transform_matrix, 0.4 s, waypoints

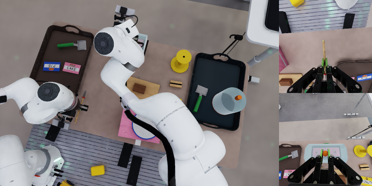R 680 91 220, 57 -2 -82, -3 -100 0, 21. L 303 259 75, 0 0 -100, 3 100 0, 7. Camera 232 -73 1048, 21 5 -98, 22 -98 0
right matrix: 0.823 -0.029 0.567 0.680 -0.023 -1.000 -0.018 0.091 0.567 0.002 -0.823 0.220; gripper: 0.021
left matrix: -1.000 0.031 -0.005 0.303 0.031 1.000 0.000 0.259 0.005 0.000 -1.000 0.075; gripper: 0.007

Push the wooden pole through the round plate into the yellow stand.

right matrix: 0.821 -0.029 0.570 0.681 -0.023 -1.000 -0.018 0.091 0.570 0.002 -0.821 0.208; gripper: 0.000
left gripper: 0.000
